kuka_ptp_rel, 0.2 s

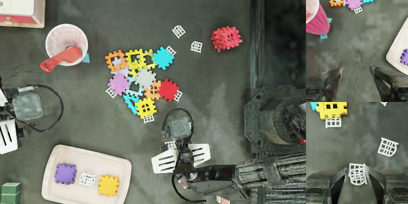R joints 24 12 37 -23 46 119, -71 -159 11, 28 8 -96, 23 -97 -2, 28. L joints -2 -24 56 12 37 -28, 20 204 105, 11 -37 -92, -95 -30 1, 51. Camera 13 3 840, 4 -13 -99, 0 -99 13

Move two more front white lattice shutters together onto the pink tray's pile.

R: PTP_REL {A1 -0.17, A2 -1.85, A3 -1.28, A4 1.80, A5 3.68, A6 -2.74}
R: GRIP(23.2)
